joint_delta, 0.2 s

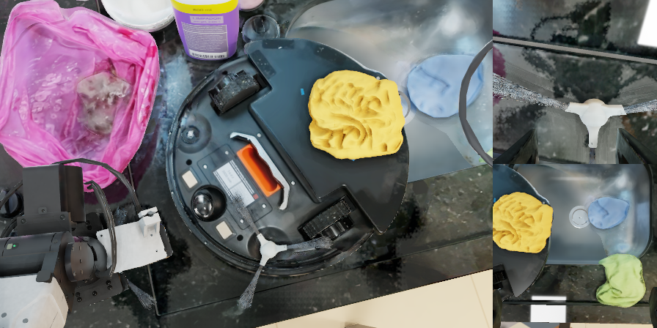R joints -12 78 97 -83 -7 -12, 279 -288 303, 45 3 -89, 3 -100 -1, 98. L joints -7 87 50 -47 1 75, 260 213 44, 10 -3 -99, -99 -14 -9, 53. Camera 163 40 790, 23 -6 -97, -23 -97 0

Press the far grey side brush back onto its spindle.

R500500500500500500501 L497539501501495497501
